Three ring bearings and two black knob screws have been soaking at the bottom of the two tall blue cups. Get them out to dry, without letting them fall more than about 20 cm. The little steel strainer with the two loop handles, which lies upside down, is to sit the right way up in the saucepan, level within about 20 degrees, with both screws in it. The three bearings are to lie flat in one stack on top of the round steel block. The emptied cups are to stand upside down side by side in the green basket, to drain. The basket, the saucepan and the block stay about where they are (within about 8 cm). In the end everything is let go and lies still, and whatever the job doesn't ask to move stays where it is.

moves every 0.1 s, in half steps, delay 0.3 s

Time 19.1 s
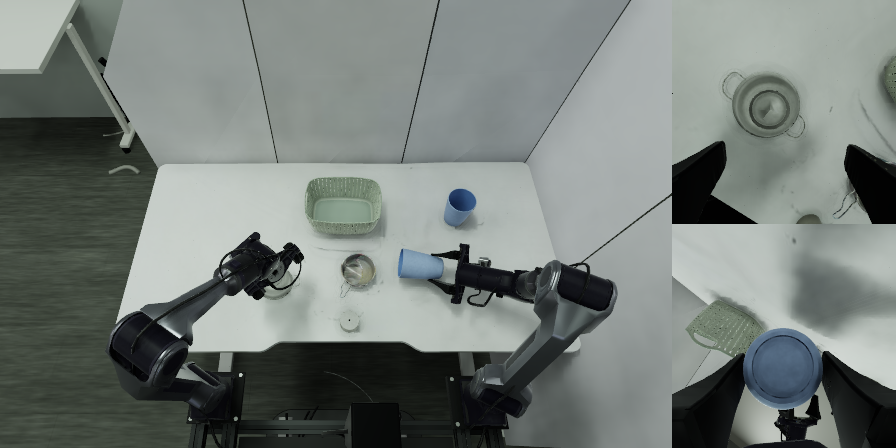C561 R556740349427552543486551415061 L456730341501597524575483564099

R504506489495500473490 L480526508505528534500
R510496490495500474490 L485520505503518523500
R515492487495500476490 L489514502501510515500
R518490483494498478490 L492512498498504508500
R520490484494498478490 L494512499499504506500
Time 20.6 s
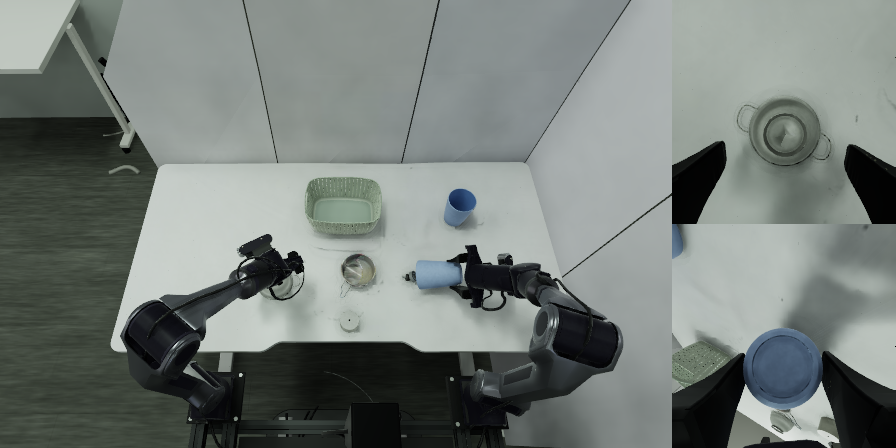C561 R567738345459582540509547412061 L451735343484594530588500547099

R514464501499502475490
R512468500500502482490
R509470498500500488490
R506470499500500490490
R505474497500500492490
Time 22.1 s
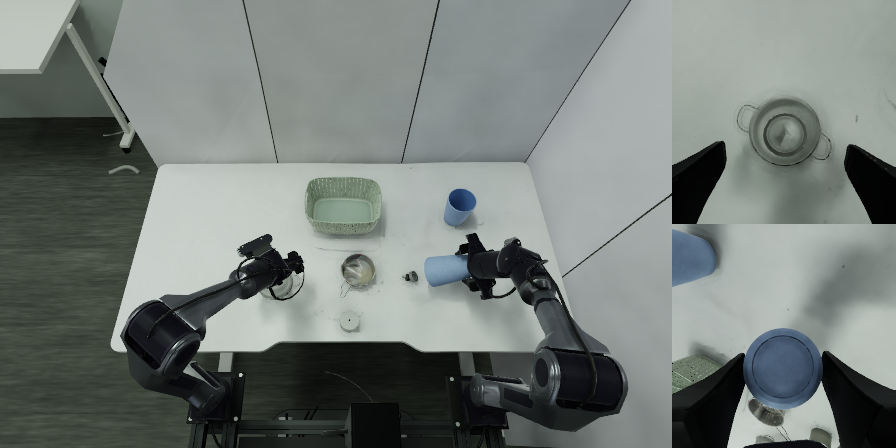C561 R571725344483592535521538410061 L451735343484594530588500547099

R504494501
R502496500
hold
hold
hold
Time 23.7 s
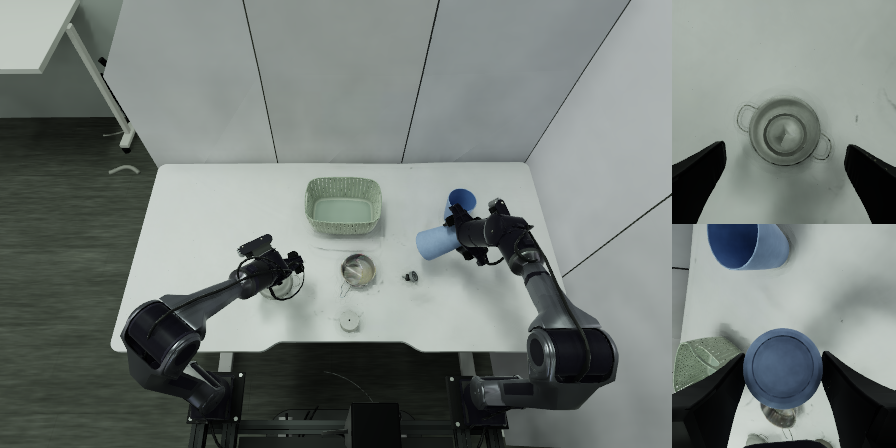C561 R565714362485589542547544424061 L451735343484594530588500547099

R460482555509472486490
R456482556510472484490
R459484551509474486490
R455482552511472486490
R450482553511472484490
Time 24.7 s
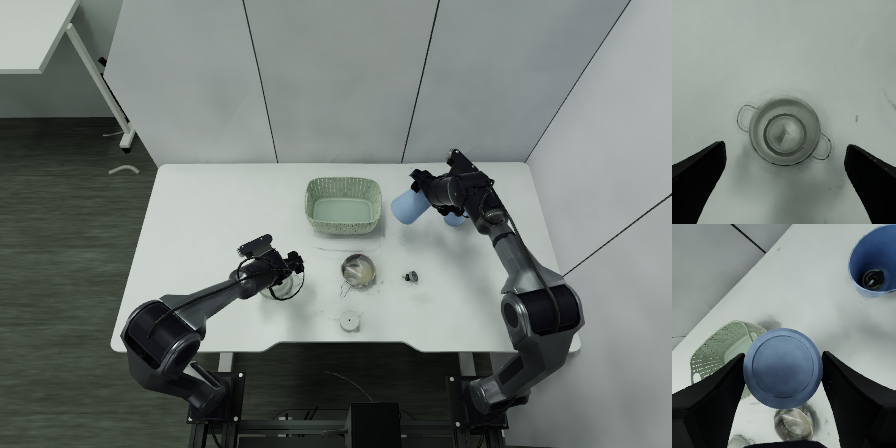C561 R547703385484585551578542454061 L451735343484594530588500547099

R433502539508470481490
R440508533508474483490
R437512528508474481490
R431514527508472479490
R438514524508474481490
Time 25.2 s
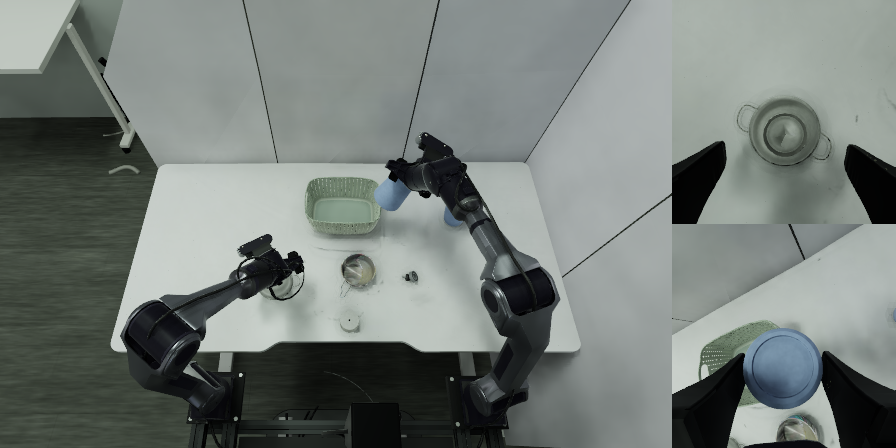C561 R534699393483582554589537473061 L451735343484594530588500547099

R432516521508474481490
R427518520508472479490
R433516519508474481490
R428518514508474479490
R424520513510474480490
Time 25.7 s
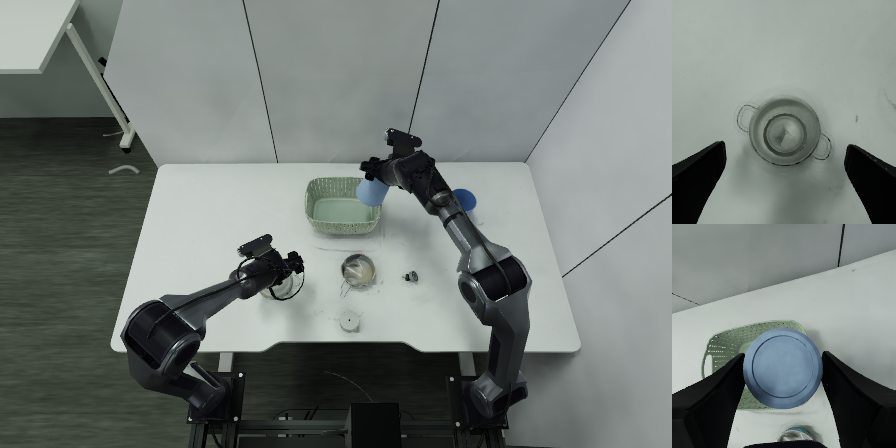C561 R520701398482581556596527491061 L451735343484594530588500547099

R429518510510476482490
R427520505510476482490
R434520503510478482490
R440518502510478484490
R449516502507482485490
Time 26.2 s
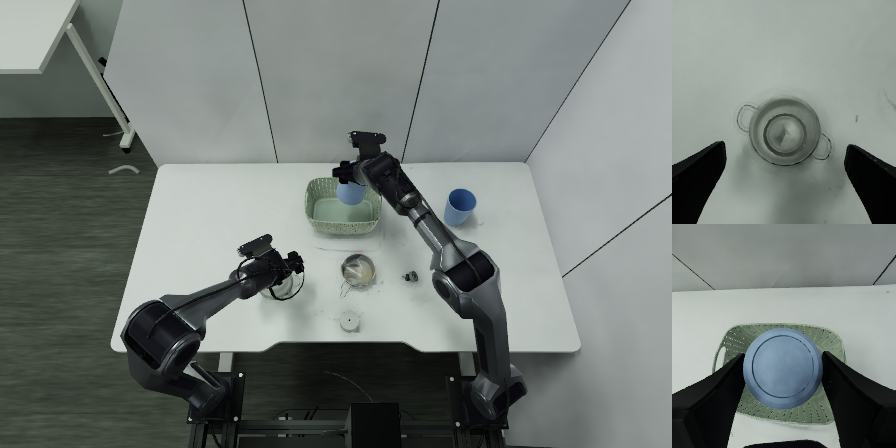C561 R504703400482580558598516510061 L451735343484594530588500547099

R459514502506484489490
R469514502506488489490
R475514501504490491490
R479512502504492493490
R481512502504492493490
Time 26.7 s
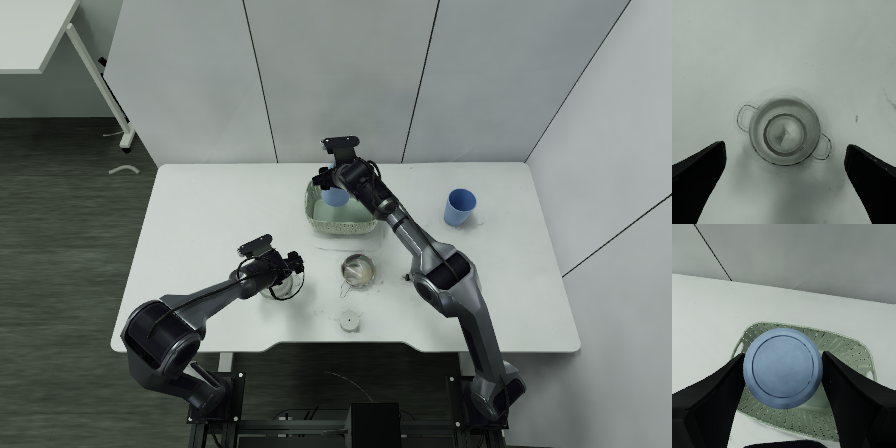C561 R493705400481578560597506522061 L451735343484594530588500547099

R481510502503492495490
R481510502503492495490
R484510501503494495490
R490510500503496495490
R494510501
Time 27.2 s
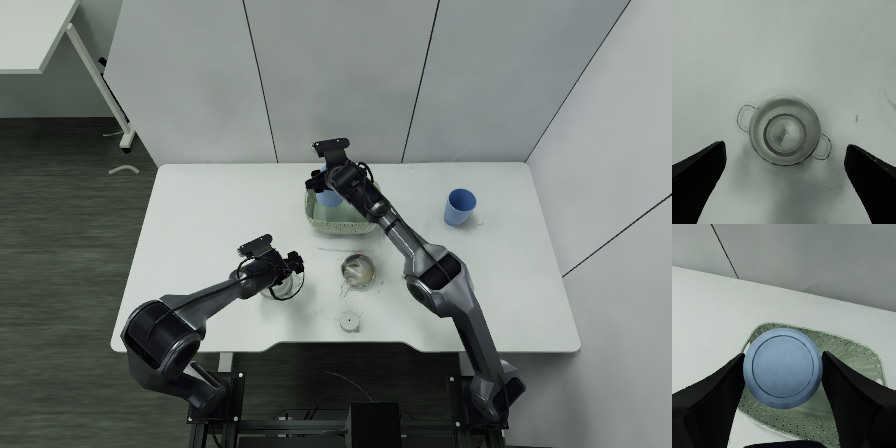C561 R489706400481577560596503527061 L451735343484594530588500547099

R497508504
R499510504
R499510504
R499508504
R499508504
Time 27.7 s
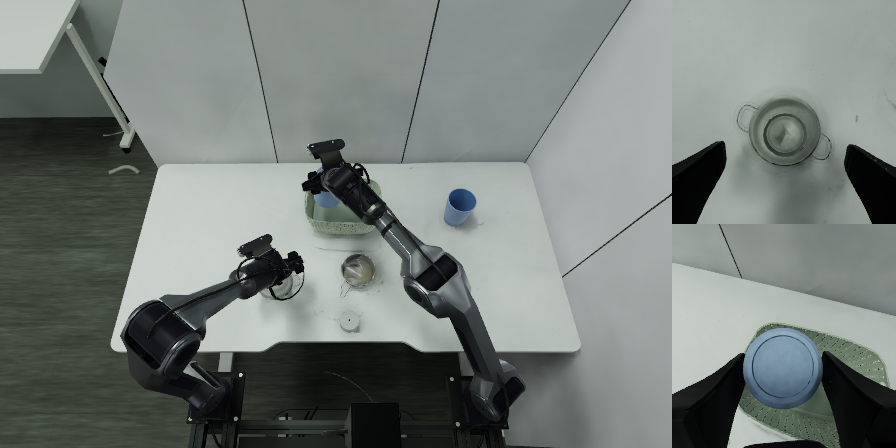C561 R487706399481577561596500529061 L451735343484594530588500547099

R500504502
hold
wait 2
R498526500 L496522507500498500469
R498556498 L492544517500498500469
R498578498 L492554517500500500482
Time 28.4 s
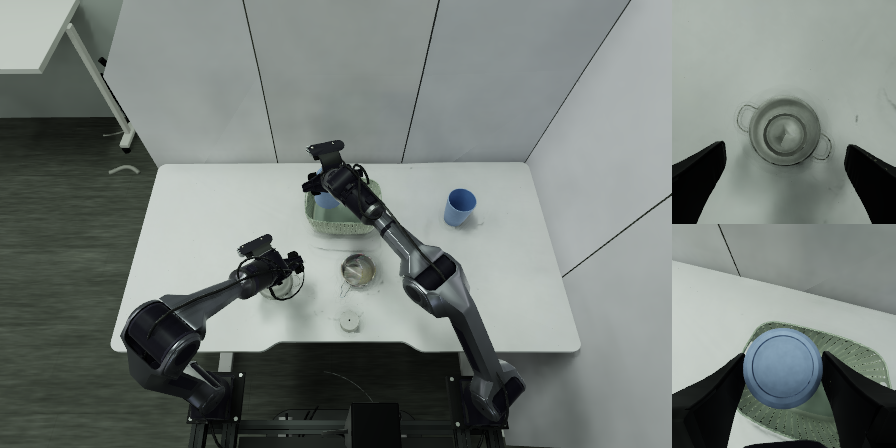C561 R487708400482577561596500529061 L451735343484594530588500547099

R498574498 L493548515
R498558500 L495536513
R496548501 L496528511
R498528502 L496516507
R498528500 L497508505
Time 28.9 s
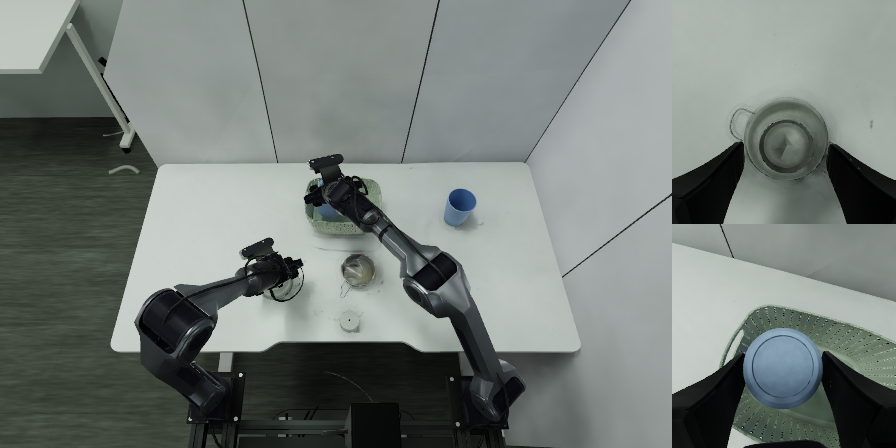C561 R487721399482578560595498530061 L451743344483594529589502546069

R500532498 L497502504
R500534498 L497502504
R501534496 L497502504
R501530496
R500526498
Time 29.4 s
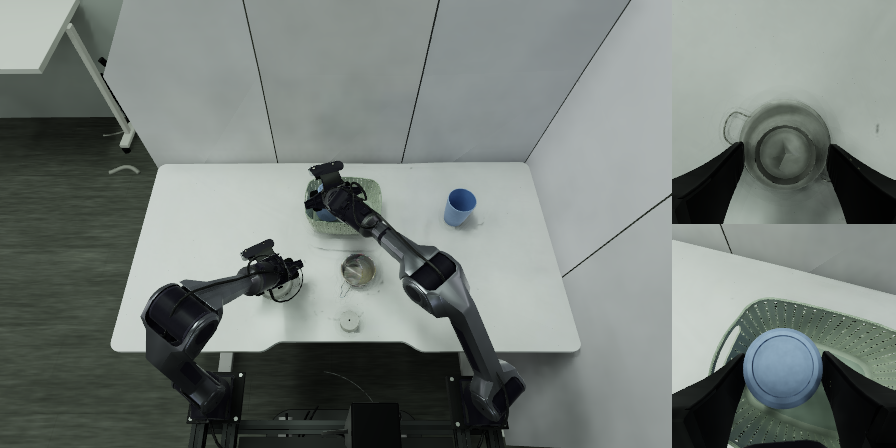C561 R487726399481576562595499530061 L450745345483594530589501546068

R500526498
R501526496
R503522496
R503516496
R502510498
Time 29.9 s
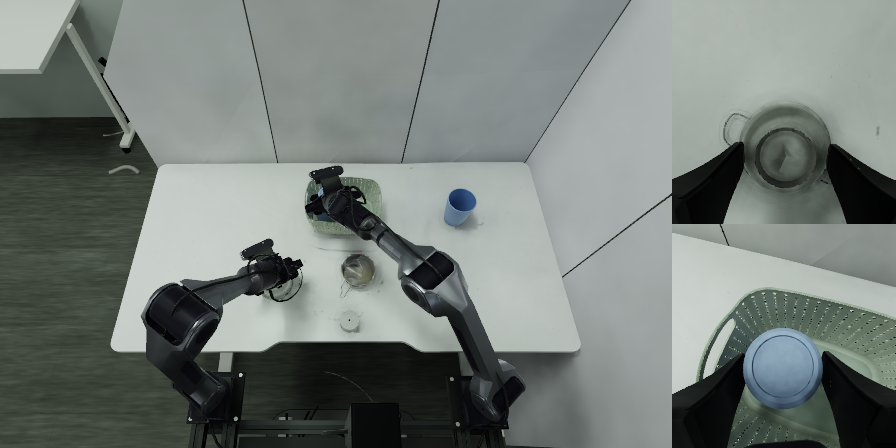C561 R487731399481576562595499530061 L450746345484594530589501547068

R500508498
R500508498
R500508498
R500504498
hold
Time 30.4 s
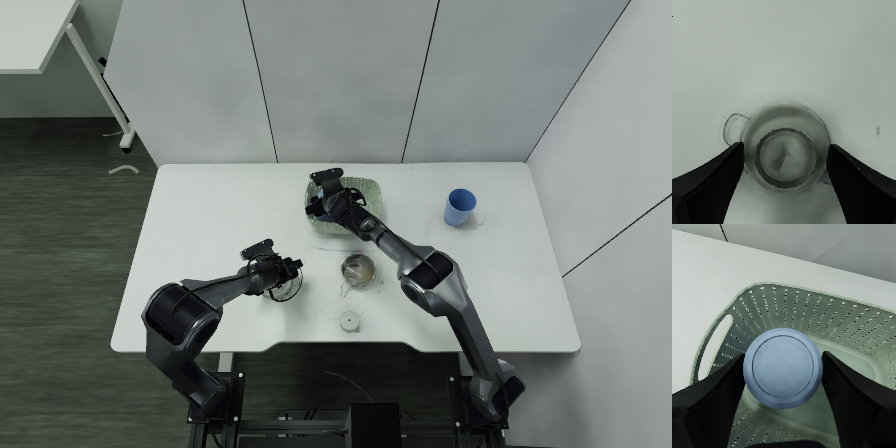C561 R487733399481576562595499530061 L450746345484594530588501547068

hold
hold
R500500498498498500516 L500500500500500500460
R500500498498498500516 L500500500500500500460
R500500500498500500513 L500500500500500500460
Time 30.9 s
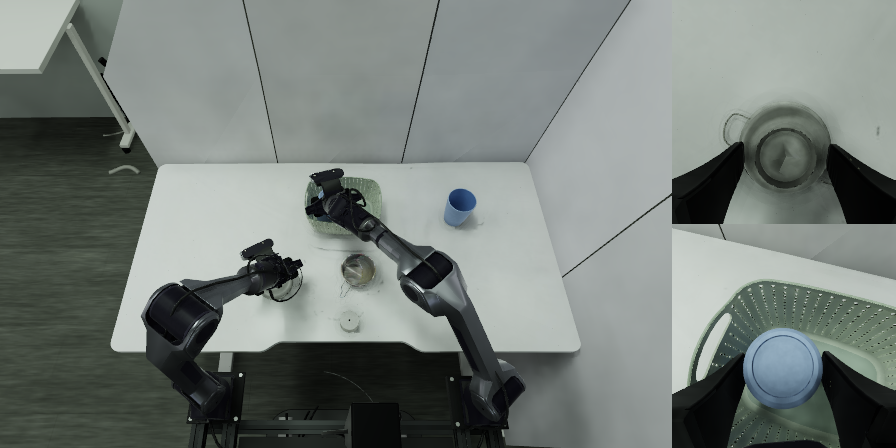C561 R487733399482577561596499529061 L450746345484594530588501547068

L500502498498500500460
L500500498498500500460
L500500498498500500460
hold
R505482497
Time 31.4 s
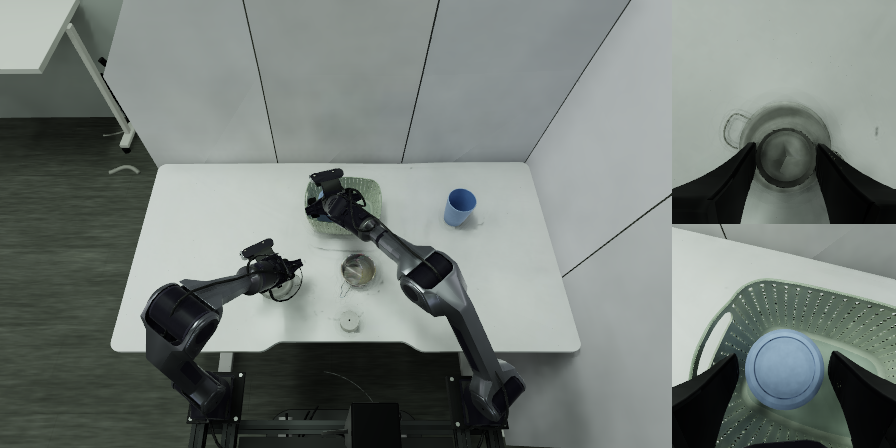C561 R487733399481577561595500530075 L450746346484594530589500547049

R505464495 L500498500
R511438484495500503500 L502478498500498498490
R517412475493500507500 L502460498
R525420456481500512500 L507446493496490489490
R536444442472498519500 L516438491494482480490
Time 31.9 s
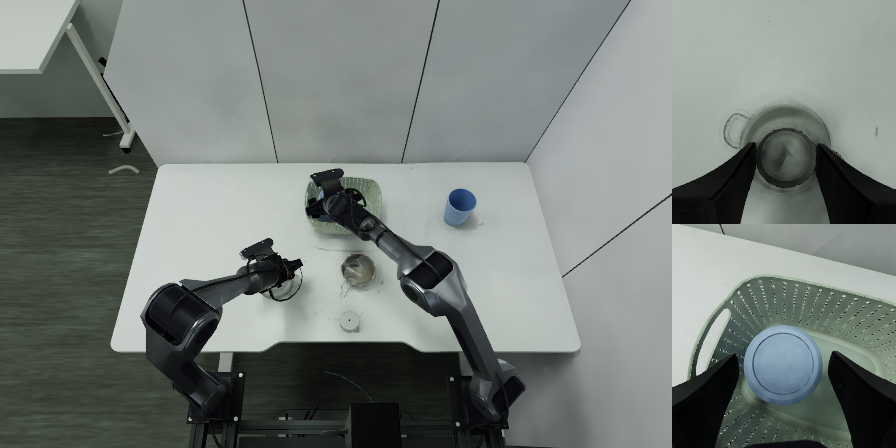C561 R488732398482578559596499530075 L450745346484594530589500547049

R545468432463498523500 L525446489492476470490
R544478427460498526500 L531454486491474465490
R534472423463496529500 L539456488490476461490
R524462421466494534500 L543454490490476459490
R518452422470494537500 L546452493492478458490
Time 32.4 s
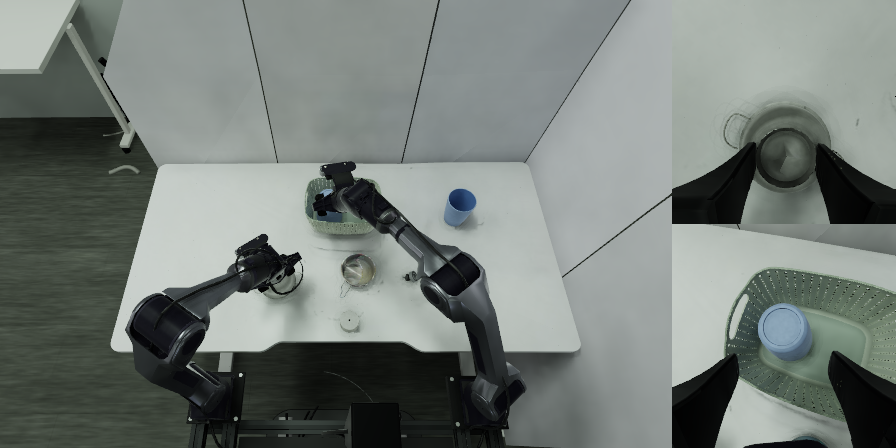C561 R492720388473585546594515530075 L453738343492597524583493556049

R514444423474494539500 L548450494492478458490
R511438427477496542500 L549454490490478457490
R506432430481496545500 L549460488486480458490
R503450454487498532500 L534470493492486472490
R505446458491498533500 L534468495492488472490
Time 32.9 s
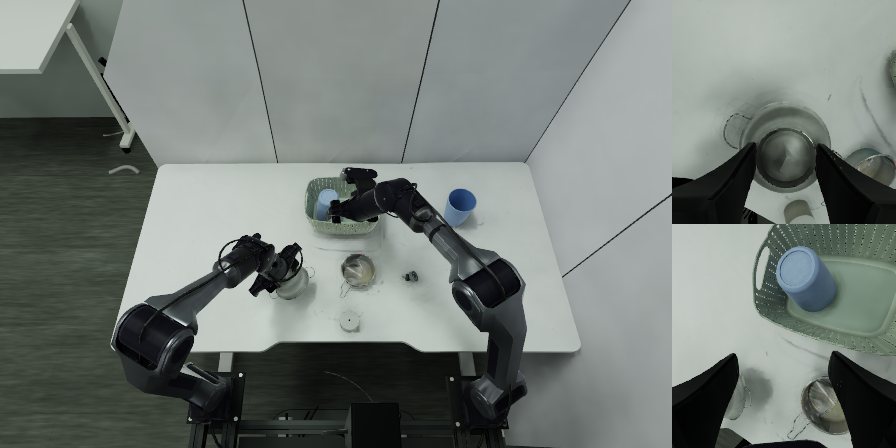C561 R496713374453584526588540526075 L460732341513598516569479569049

R507440456493500535500 L538464495490486467490
R507452465494500527500 L531466496493488472490
R505440466497500532500 L535462499494488468490
R507432465498502538500 L538456502495486466490
R508446471498502530500 L531464500497490473490
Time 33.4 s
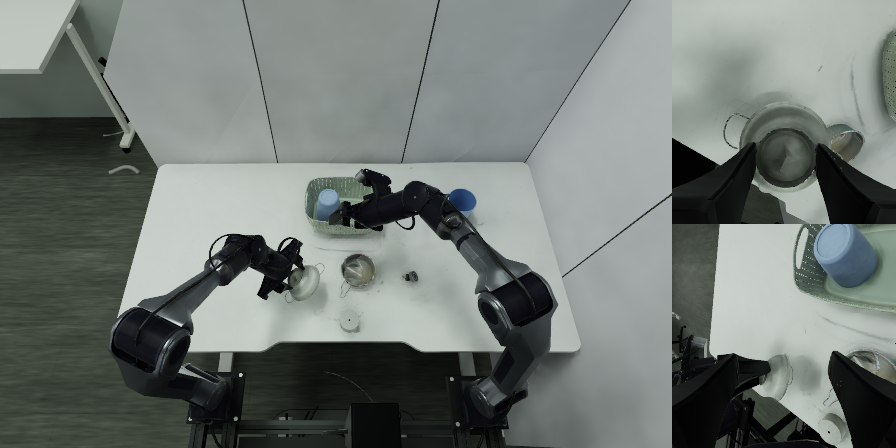C561 R497701363431570518572565522075 L468728339535593510553472580048

R510436473501504533500 L532458503496488471490
R512428470503504537500 L534452505495486464490
R513444476502504529500 L526460503497488473490
R512444480505504527500 L527452508498488469490
R514446482505506527500 L528446512499486465490
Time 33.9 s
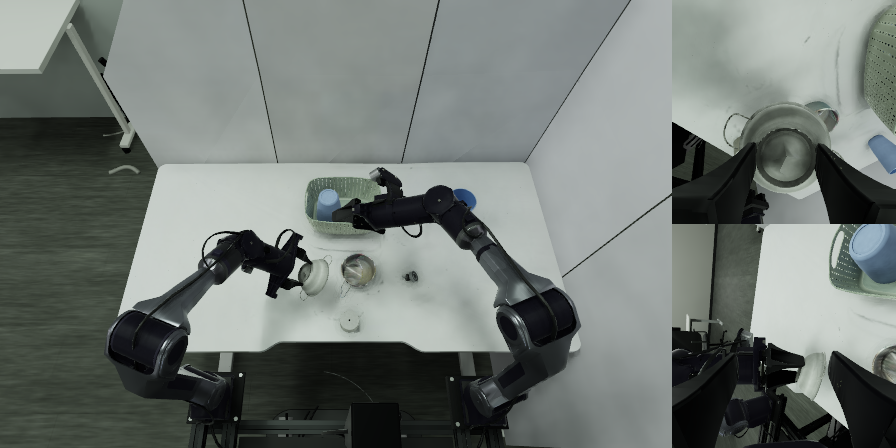C561 R498689358418554519557580520075 L474723340551585511538466586048

R511460486502504521500 L530434521499482457490
R508476489502502513500 L532426525501480453490
R506490493 L527422530503480454490
R506498493 L520420531505480456490
R503498495 L514438519504486468490
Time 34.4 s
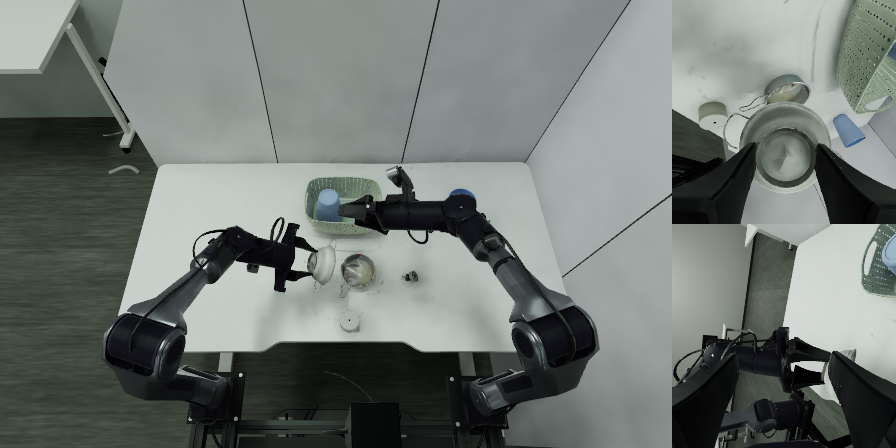C561 R499679355410538524542588521075 L479714344568571516518462591048

R503498495 L509444516506488473490
R503496495 L507446516505490475490
R503498496 L505446517505490475490
L505450513504492478490
L504454509506494481490
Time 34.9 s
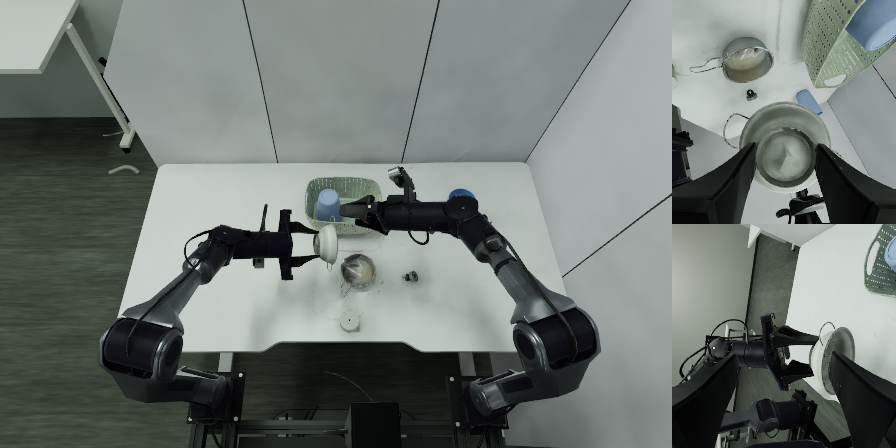C561 R500678355410536524541589521075 L482704350579554528496458591048

L503460505505496485490
L504462503507498487490
L504466501507498487490
L504466501505498487490
L502464502505498487490
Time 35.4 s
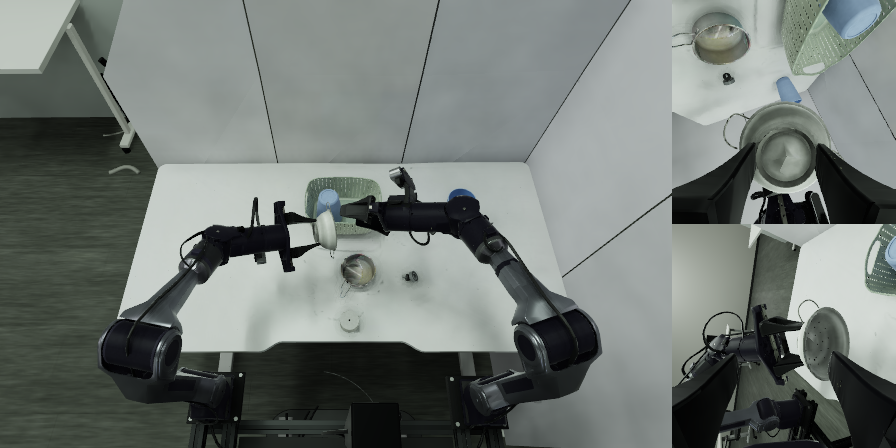C561 R500678354410536524541589521075 L482698355582544535484458589048

L502468498504500489490
L505474495506502493490
L506476493505504495490
L506478491505504495490
L506478491503504495490
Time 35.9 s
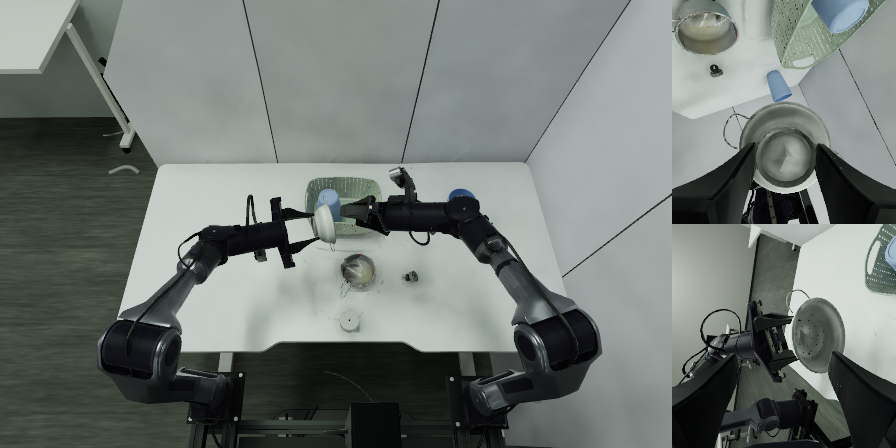C561 R500678354410536524541589521075 L481696357583540539479458588048

L506480491503504496490
L506484493
L503488496
L502492498
L502496500
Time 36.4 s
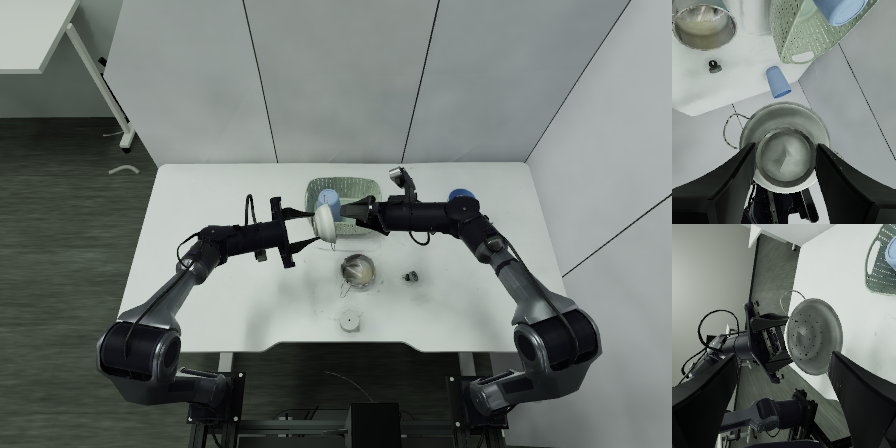C561 R500678354410536524541589521075 L481694356584538538479457588048

hold
hold
hold
hold
hold
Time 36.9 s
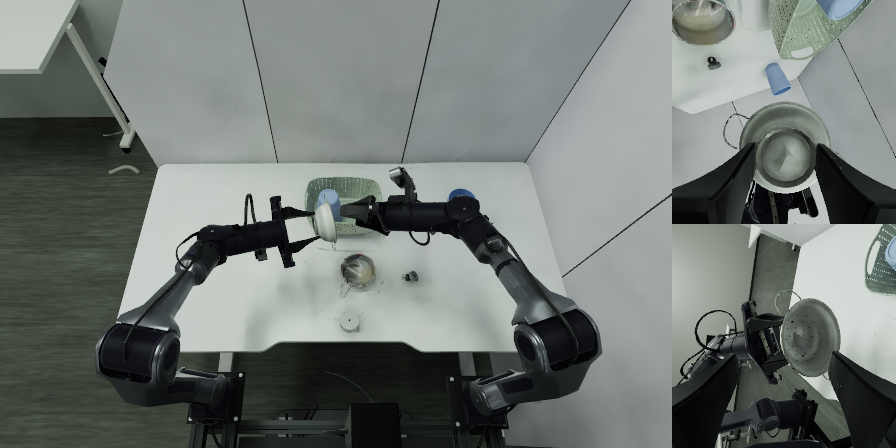C561 R500678354410536524541589521075 L482693356585537538479457588048

R482506507499500504468
R467512512499500506468
R460516516496502507481
R469518514
R472514515
R473512513
R473514513
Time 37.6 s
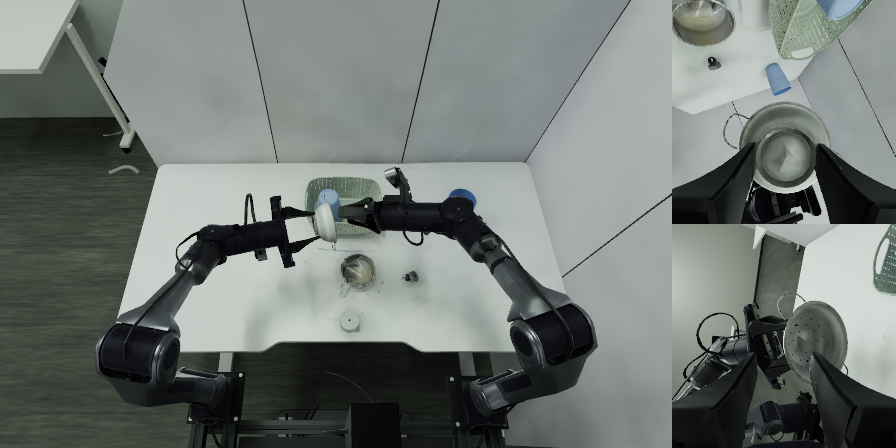C561 R497678355409533523538590520044 L482693356585537538479457588048

R473512513500500502500
R475510511
R475508511
R475508511
R480506510
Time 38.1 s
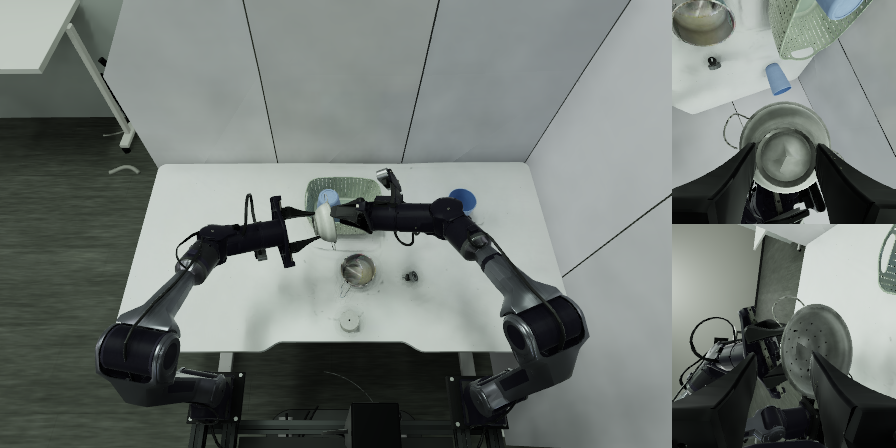C561 R493681357408532523537591518044 L482693356585537538479457588048

R486506509
R490504508
R493504507
R493502507
R491504506
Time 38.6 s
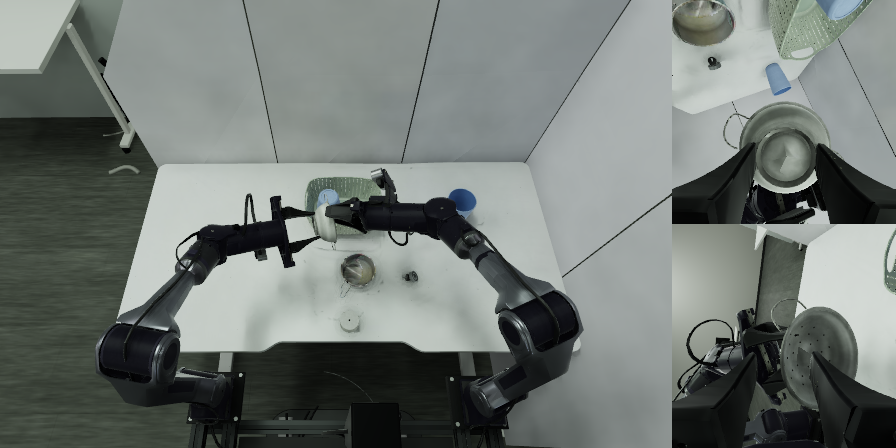C561 R490682357408532523536591518044 L482693356585537538479457588048

R493502505
R495502503
hold
hold
R500500500500502500460
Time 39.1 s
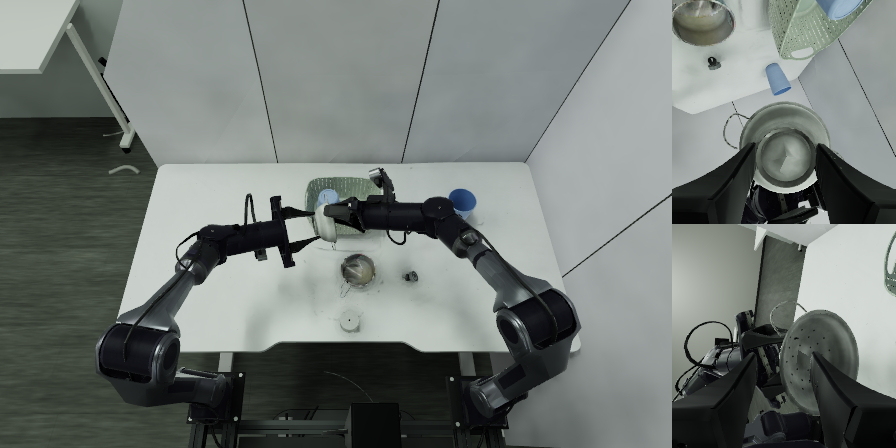C561 R490682358408532524537591519044 L482693356585537538479457588048

R500500500500502500460
R500500500500500500471
R500500498500500500491
R502500498502500500495
R500502498502498500495
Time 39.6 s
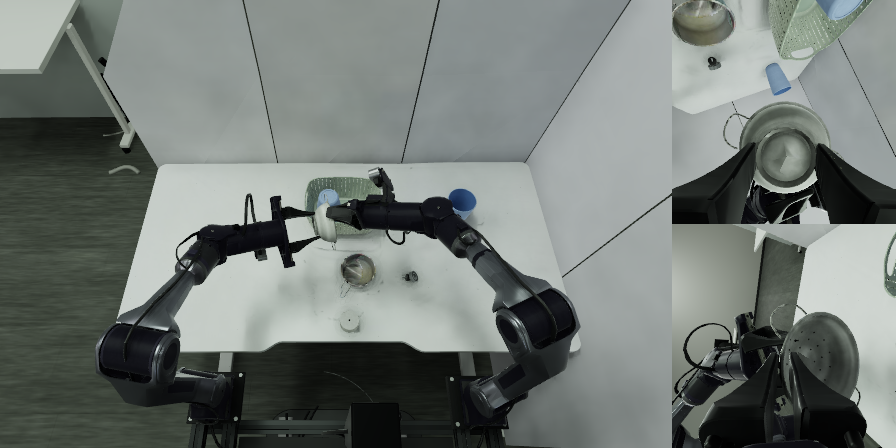C561 R489682358409532524537591518008 L482693356585537538479456588048

R500502498502498500495
hold
hold
hold
hold
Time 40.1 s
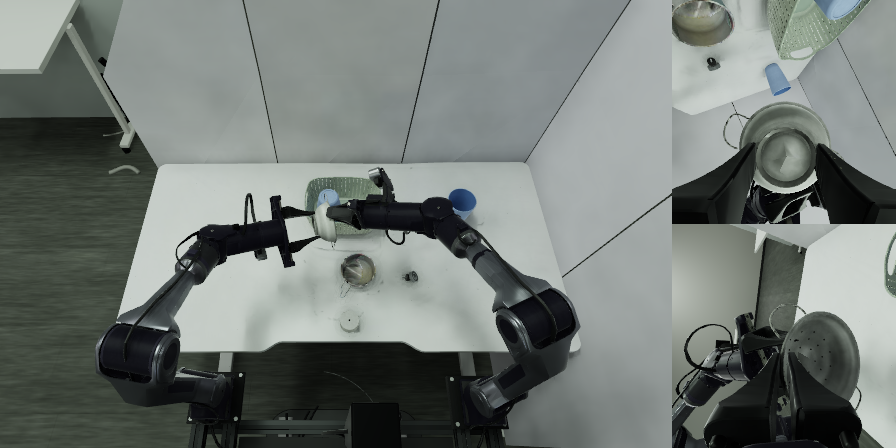C561 R489682359408532525536591518006 L482693356585537538480456587048

L498500498500500498525
L496498497500500498525
R503500495 L479482492502500498520
R507500495 L462464484506500499500
R507510485493496493495 L464440488515500499500
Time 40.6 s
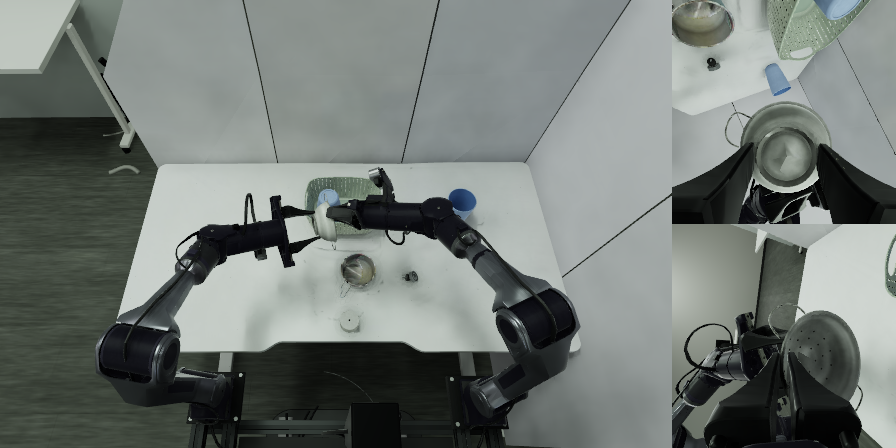C561 R489682358408531524536591520006 L482693356585537538480456587061

R507516475493492484495 L473424492522502501500
R499532463493488472495 L486442497520502500500
R491540455497484467495 L495466497514502501500
R487540454500482461495 L499488496506502501500
R488542459502482460495 L498494498
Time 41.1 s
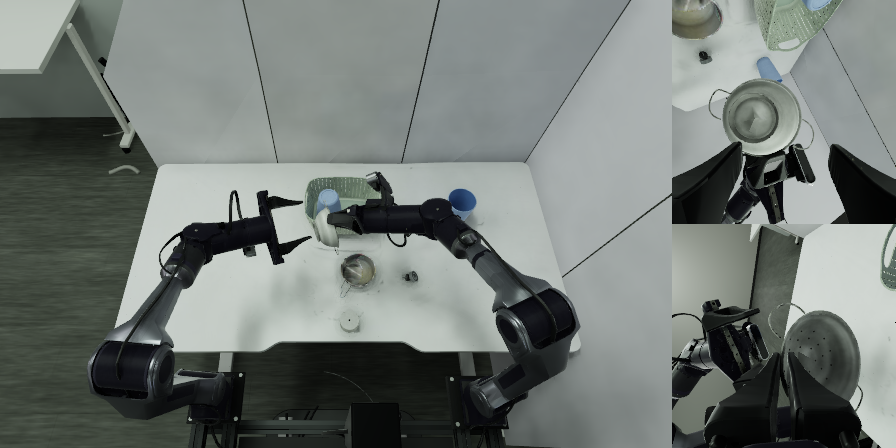C561 R490686355409537520541589521006 L476684355585533542478451584071

R494544468505486458495 L498494498
R499550477505490456495 L498494498
R501548486509494455495 L500494498
R506544493511496455495 L500496498
R507536504517498457495
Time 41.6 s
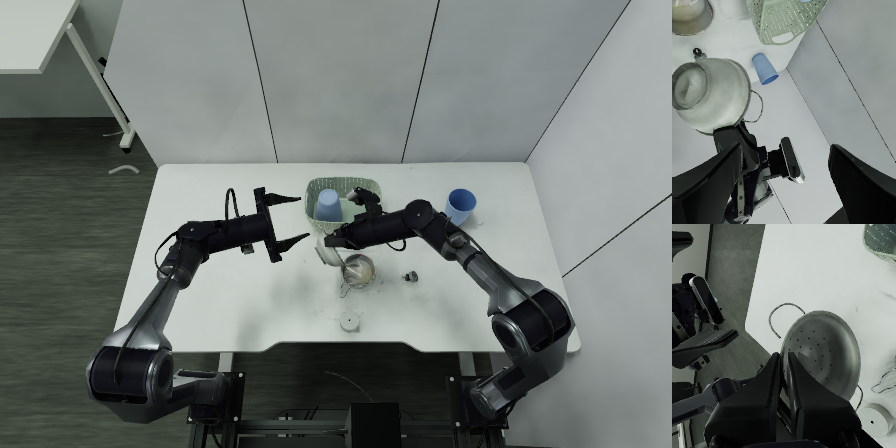C561 R488695346421561508560574531006 L476682355585532542478449583071

R510530512521500459495
R510528518523502460495
R512528523525504460495
R516542522523506460495
R523556519521506459495
